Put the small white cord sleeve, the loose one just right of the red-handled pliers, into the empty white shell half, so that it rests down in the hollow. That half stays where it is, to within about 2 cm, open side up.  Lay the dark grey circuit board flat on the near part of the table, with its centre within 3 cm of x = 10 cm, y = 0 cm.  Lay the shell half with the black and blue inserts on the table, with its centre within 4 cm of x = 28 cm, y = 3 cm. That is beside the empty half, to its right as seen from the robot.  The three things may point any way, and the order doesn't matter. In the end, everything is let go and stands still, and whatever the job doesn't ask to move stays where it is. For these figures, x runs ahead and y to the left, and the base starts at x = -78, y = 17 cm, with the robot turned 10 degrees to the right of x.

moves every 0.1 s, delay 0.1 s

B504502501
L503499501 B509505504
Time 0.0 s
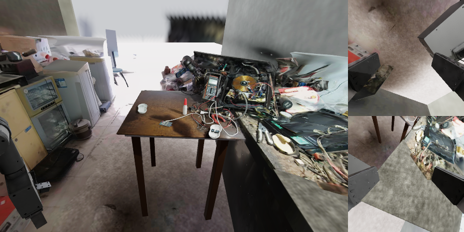C530 R617550278497581559582468548086e662538220 L394634322500600494573496432086e369604287 E500530

L503499501 B513507506
B516509507
B517509508
B518509508
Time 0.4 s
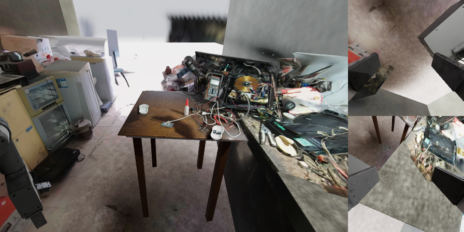C530 R620548280497581559581468548086e665535220 L397631323500600494573496432086e373601287 E500530

B518509508
B518509508
B518509508
B518509508
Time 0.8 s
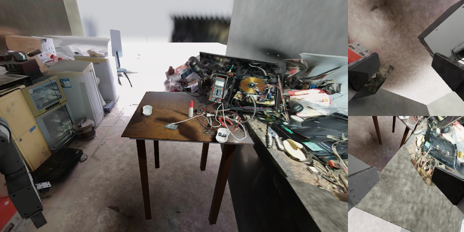C530 R617549281498581559582468547086e661536221 L394632327500600494572496431086e369602292 E500530

B518509508
B518510509
B517510509
B517510509
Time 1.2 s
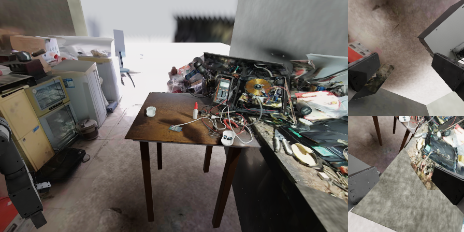C530 R618551281497581559582468548086e663539221 L396634326500600494573496431086e371604291 E500530

B517509508
B518509508
B518509508
B518509508
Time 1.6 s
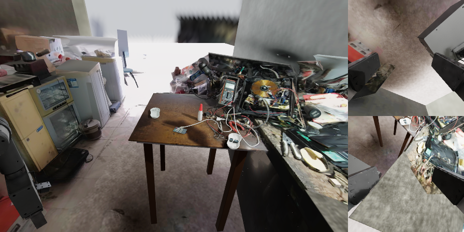C530 R617548279498581559583468546086e661535218 L396631327500600494572496430086e370601293 E500530

B518509508
B518509509
B518509509
B518509508
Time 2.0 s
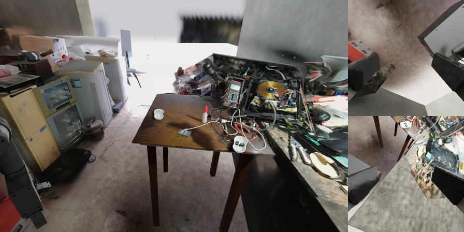C530 R617549280497581559582468548086e662537221 L395632325500600494573496431086e370602290 E500530

B518510508
B518510508
B517510508
B517509509
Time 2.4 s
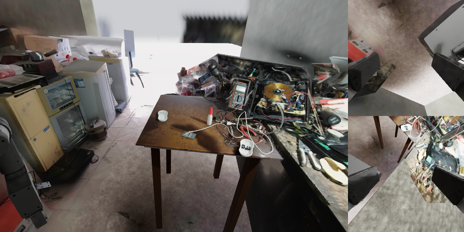C530 R615547279497581559582468548086e661534220 L393630323500600494573496432086e368600288 E500530

B517509509
B518509508
B518509508
B518509508
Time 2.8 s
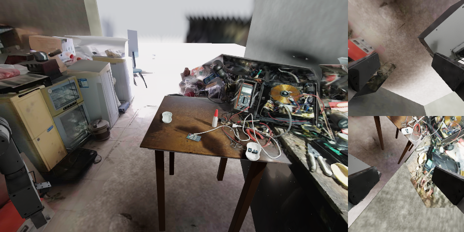C530 R617548285497581559581468549086e662536226 L394632327500600494573496432086e369602292 E500530

B518509508
B518509508
B518509509
B518509509
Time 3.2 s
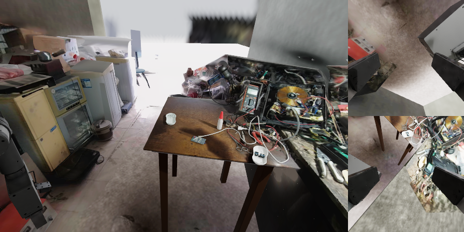C530 R619550282497581559581468548086e664537223 L396633325500600494573496432086e371603290 E500530

B518509508
B518509508
B518509508
B517509508
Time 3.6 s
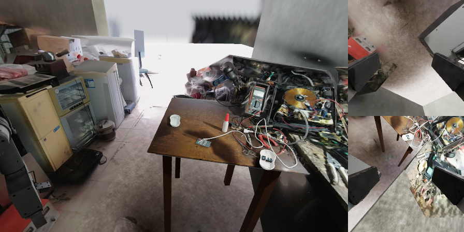C529 R617547280497581559582468548086e662535221 L394630324500600494573496432086e369600289 E500530

B517510509
B517510509
B518509509
B518509508
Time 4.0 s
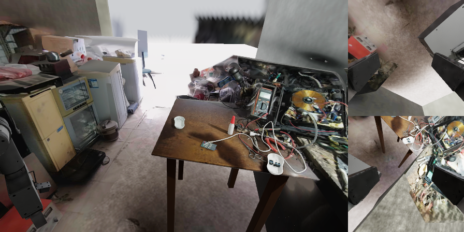C530 R612547282497581559581468548086e658535222 L390630325500600494573496432086e365600290 E500530

B518509508
B518509508
B518509508
B518509509
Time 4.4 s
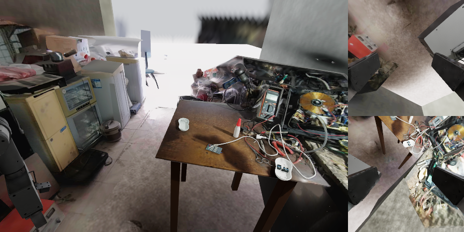C530 R616549280497581559582468548086e661537221 L394633325500600494573496432086e369603290 E500530

B518509509
B518509508
B518509508
B518509508
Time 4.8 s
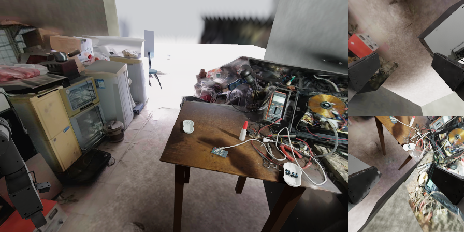C530 R616551280497581559582468548086e661538220 L394634325500600494573496431086e369604289 E500530

B518509508
B517509508
B517509508
B517509509
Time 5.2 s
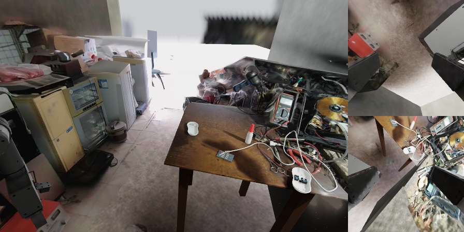C529 R618551279497581559582468548086e663539220 L396634324500600494573496432086e371604289 E500530

B518509509
B518509509
B518509508
B518509508
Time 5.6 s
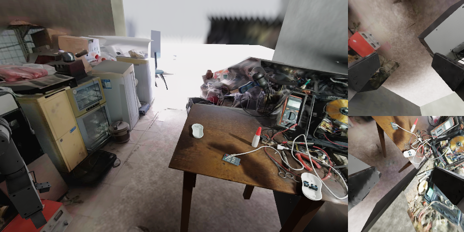C530 R616548280498581559582468547086e660536220 L394632326500600494572496431086e369602291 E500530

B518509508
B518509508
B518509508
B518509508
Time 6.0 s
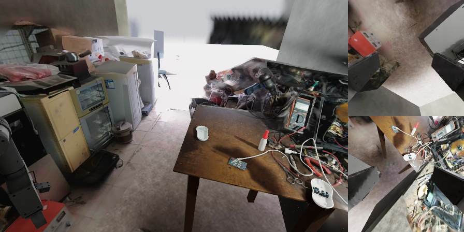C530 R617551280497581559582468548086e662539220 L395634325500600494573496431086e370604289 E500530

B518509508
B518509509
B518509509
B518509509
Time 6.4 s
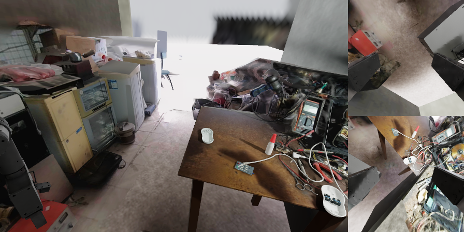C530 R614545283497581559581468548086e659533224 L391629327500600494573496432086e367599291 E500530

B517509508
B517509508
B517509508
B518509508
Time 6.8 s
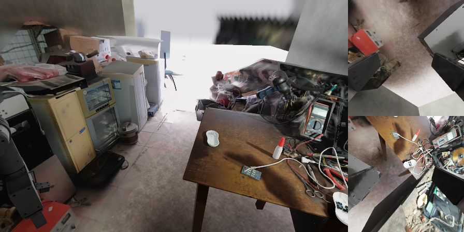C530 R617553281497581559582468548086e662540221 L395636326500600494573496431086e370606291 E500530

B518509508
B518509508
B518509508
B518509508
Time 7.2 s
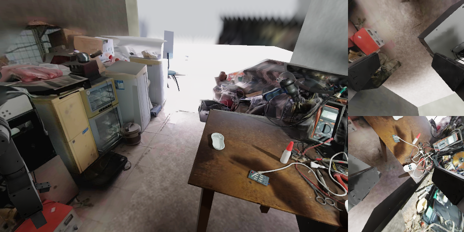C530 R616552281497581559581468548086e661539222 L393635325500600494573496432086e369605289 E500530

B518509508
B518509509
B518509509
B518509508
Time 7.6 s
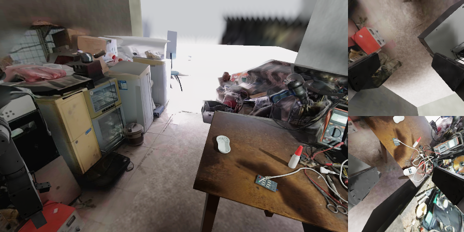C530 R620555281497581559581468548086e665542222 L397638325500600494573496432086e373608290 E500530

B518509509
B518509508
B518509508
B518509508
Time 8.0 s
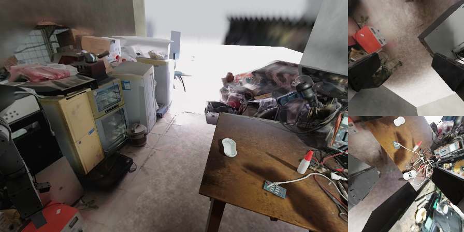C530 R618549280497581559581468548086e663536221 L395632323500600494573496432086e371602288 E500530

B517509508
B517509508
B517509509
B518509509
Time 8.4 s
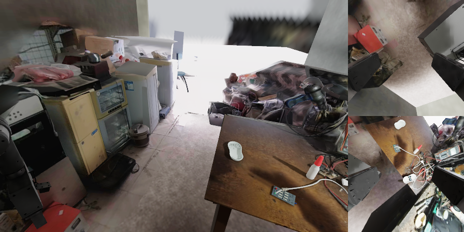C529 R612550281497581559581468548086e657538221 L389633324500600494573496432086e364603289 E500530

B518509509
B518509508
B518509508
B518508508
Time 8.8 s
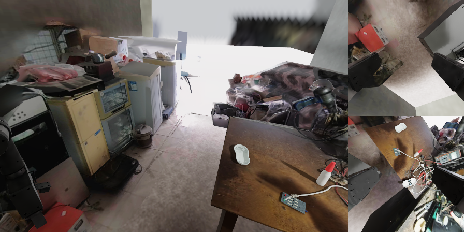C529 R617552283497581559581468548086e662539223 L394635326500600494573496432086e370605291 E500530

B518508508
B518508508
B518509508
B518509509
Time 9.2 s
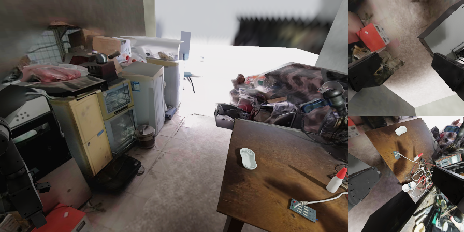C529 R618549281497581559581468548086e664536221 L396632323500600494573496432086e371602288 E500530

B518509509
B518509508
B513507506
B509504504
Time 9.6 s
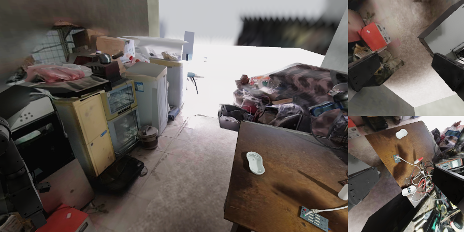C530 R620552278497581559582468548086e665539218 L397635323500600494573496431086e373605287 E500530

B505502502
hold
hold
E191526
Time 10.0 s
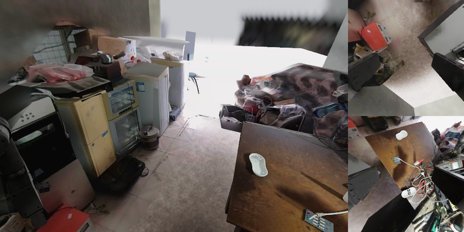C530 R619550280497581559581468548086e664538220 L397633323500600494573496432086e372603288 E495531

E191526
E233511
E303501
E375500
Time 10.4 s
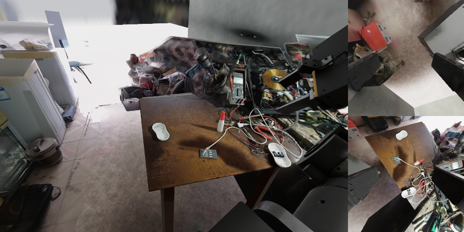C535 R570550341463581546537468587086e641537319 L364633244504600495599496488086e365603201 E457535

E446500
E489500
hold
hold
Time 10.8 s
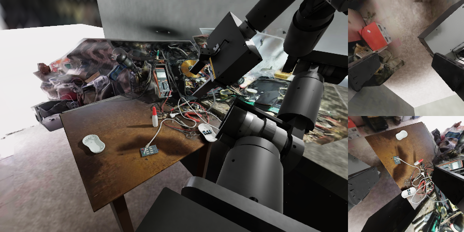C535 R516547360447581526497468595086e589535371 L370630186506600497595496531086e389600148 E438535

R499501500e500500500
R498505501497502499500e500499499
R496510503494505497500e501498499
R494516505492508495500e501496498
R493521507491510494500e502496497
R493525510489512494500e503496496
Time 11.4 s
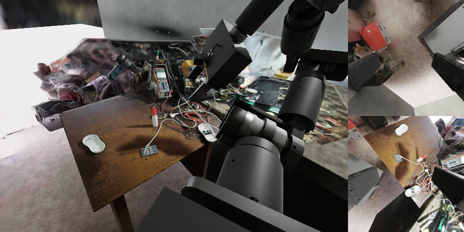C535 R514554362455586522505478597086e590534370 L370630186506600497595496531086e389600148 E438535

R495529512488515493500e504496496
R497533514487517492500e504494495
R500536516487519492500e505494494
R504538519488522492500e506493493
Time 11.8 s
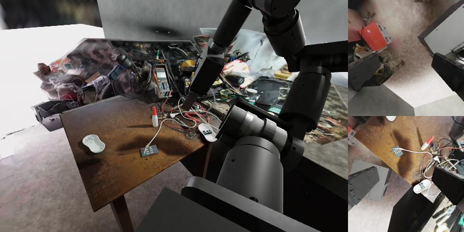C535 R512565367467593515525493597086e591532369 L370630186506600497595496531086e389600148 E438535

R508539520488524492500e506493492
R513539522489525493500e507492491
R518539523490525493500e507492490
R523539522492525492500e507491490
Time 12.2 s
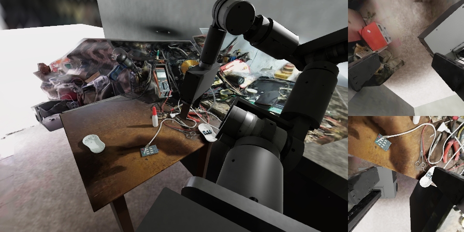C535 R517582376482598507557505582086e594529365 L370630186506600497595496531086e389600148 E438535

R527536522493525493500e506491490
R529533521494524494500e507492489
R530529519496523494500e505492490
R530525516497521495500e504492491
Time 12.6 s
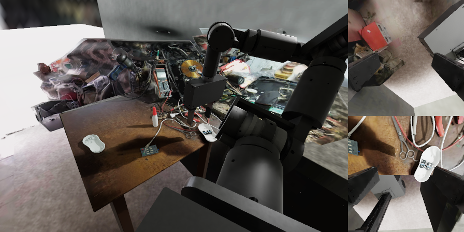C535 R529598385494600501585504552086e597525361 L370630186506600497595496531086e389600148 E438535

R528521513498518496500e504493491
R524516511498514496500e503494493
R518512508499510497500e501496496
R510507504500506498500e501498497
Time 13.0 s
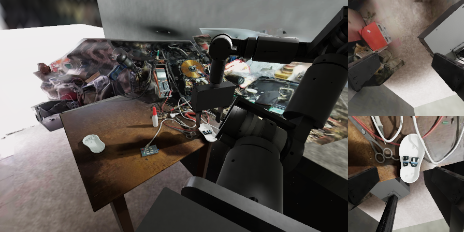C535 R538605389499600499594501534086e598523358 L370630186506600497595496531086e389600148 E438535

R504502501e501499499
hold
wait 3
R500507501500500501495
R500514501500500501495
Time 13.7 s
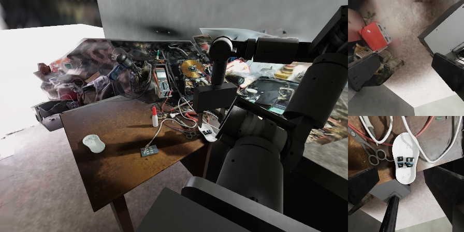C535 R541607390500600500595500530084e599523358 L370630186506600497595496531086e389600148 E438535

R500521501500500500492
R500526501500500500492
R500523500500500500492
R500517500499500500494
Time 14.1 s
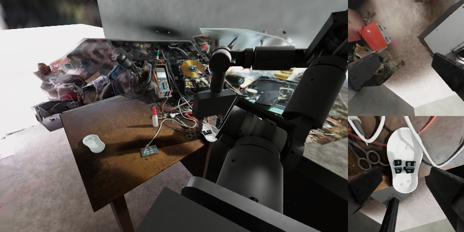C535 R540616391499600500595500530073e599526360 L370630186506600497595496531086e389600148 E438535

R500511500
R500508500
R500504500500500500495
R500501500500500500495
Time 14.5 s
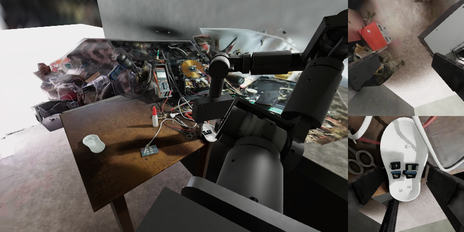C535 R540619391499600499595501530069e599528361 L370630186506600497595496531086e389600148 E438535

R500500500500500500492
R500500500500500500492
R500500500500500500492
R500500500500500500492
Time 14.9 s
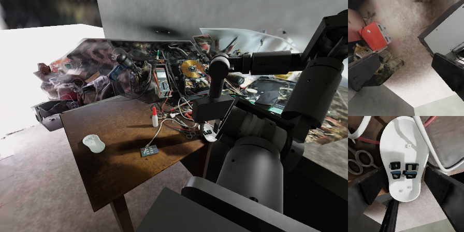C535 R540619391499600499595501530057e599528361 L370630186506600497595496531086e389600148 E438535

R500500500500500500492
R500500500500500500492
R500500500500500500492
R500500500500500500495
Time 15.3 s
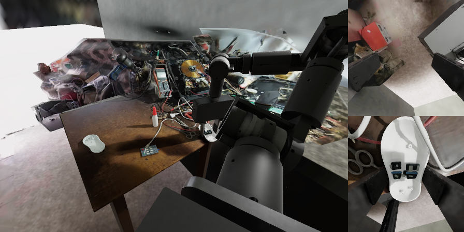C535 R540619391499600499595501530053e599528361 L370630186506600497595496531086e389600148 E438535

R500500500500500500495
R500494500500500500506
R500489500
R500479500
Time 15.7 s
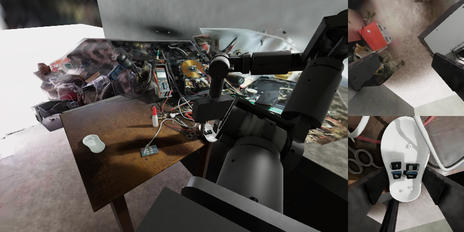C535 R541618391500600499596500529053e599527360 L370630186506600497595496531086e389600148 E438535

R500470500
R500475500
R500484500
R500493500
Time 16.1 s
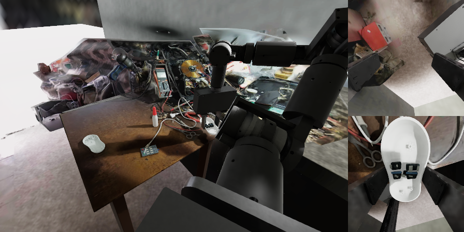C535 R541608391500600499596500529053e599524358 L370630186506600497595496531086e389600148 E438535

R500498500
hold
hold
R496496499500501500500
R491491498501502500500
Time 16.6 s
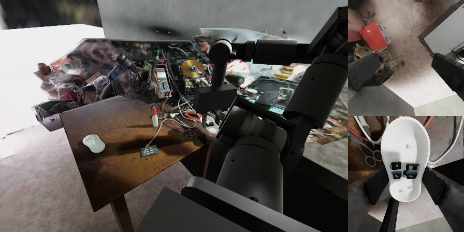C535 R540607391499600499596501530053e597522358 L370630186506600497595496531086e389600148 E438535

R481481496501505500500
R473473495500507500500
R460467495500508500500
R451464495500510499500
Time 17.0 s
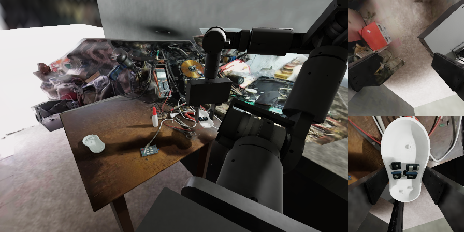C535 R529596389499600500598501520053e588514359 L370630186506600497595496531086e389600148 E438535

R444469496500512499500
R440477498500514499500
R437486501500514500500
R435493504500514500500
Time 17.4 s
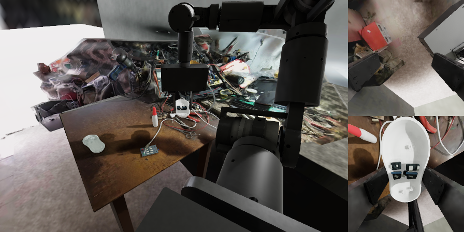C535 R507586389500600500600500502053e567503360 L370630186506600497595496531086e389600148 E438535

R435499505500514499500
R435502505500514499500
R436507506499515500500
R437512506499516500500
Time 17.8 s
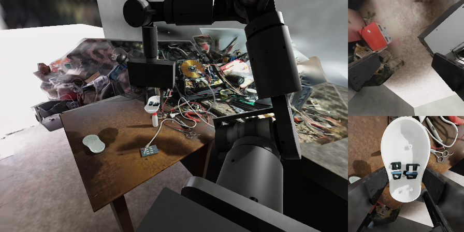C535 R475585393499600501597501477053e537502362 L370630186506600497595496531086e389600148 E438535

R447525505500510499500
R456535504500503499500
R469543504
R479550504
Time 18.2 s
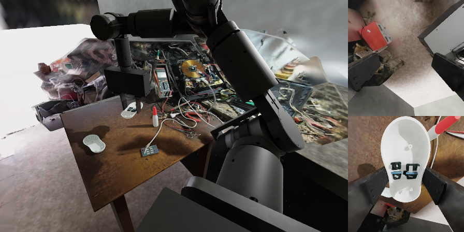C535 R456597395499600500595501468053e517510364 L370630186506600497595496531086e389600147 E438535

R487545503
R491538502
R496529501
R500524500
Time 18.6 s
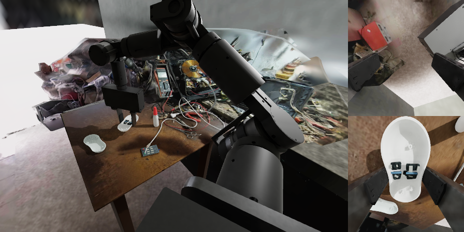C535 R452614396500600500595500468053e510517366 L370630186506600497595496531086e389600148 E438535

R500516500
R500510500
R500504500500500500514
R500501500500500500510
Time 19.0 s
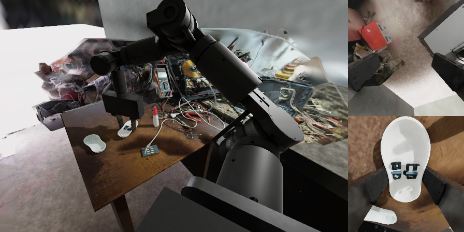C535 R452618395500600500595500469057e509519367 L370630186506600497595496531086e389600148 E438535

hold
hold
hold
hold
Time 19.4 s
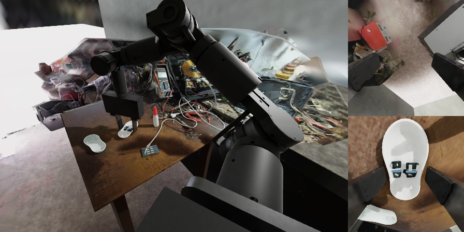C535 R452618395500600500595500469063e509519367 L370630186506600497595496531086e389600148 E438535

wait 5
R500493500
R500486500
R507477492500505500500
R515470484500510500500
R528477469500526500500
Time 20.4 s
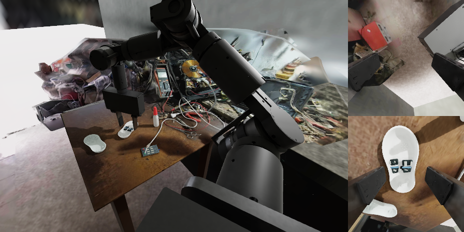C535 R455610392500600500592500461063e514512364 L370630186506600497595496531086e389600148 E438535

R539487457500540500500
R544491451500542500500
R545493450501542500500
R534506463501531501500
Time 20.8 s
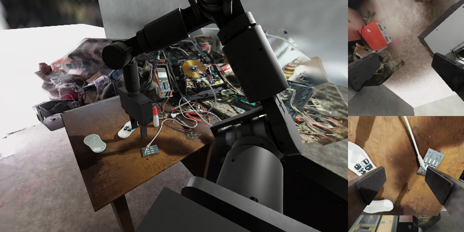C535 R471607375501600499558499418063e525499355 L370630186506600497595496531086e389600148 E438535

R523519476500520501500
R511521488500510500500
R502517497
R499508500
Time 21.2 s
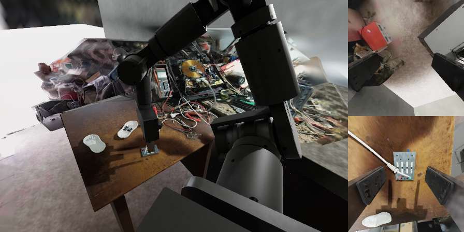C535 R478614365500600500535500406063e528493347 L370630186506600497595496531086e389600148 E438535

R501503499
hold
hold
hold
